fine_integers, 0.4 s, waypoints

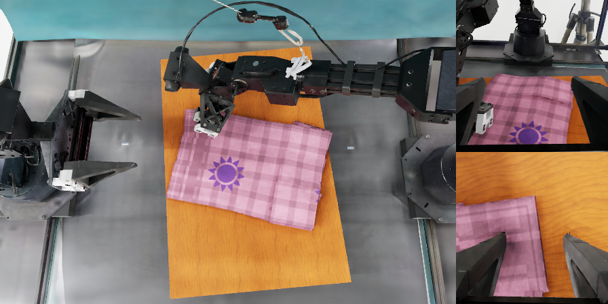R 138 86 101, 6 43 -90, 98 -19 -2, 44. L -1 173 313, 0 -100 0, -100 0 6, 69. Camera -159 15 811, 27 2 -96, 1 -100 -2
13811,8641,10115,-21588,-17750,-4753,4395,-86,17288,31318,12375,-11688,11678,6907

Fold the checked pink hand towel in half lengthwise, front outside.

13828,8622,10847,-21639,-17808,-4688,3256,-85,17285,31333,12365,-11696,11691,6906
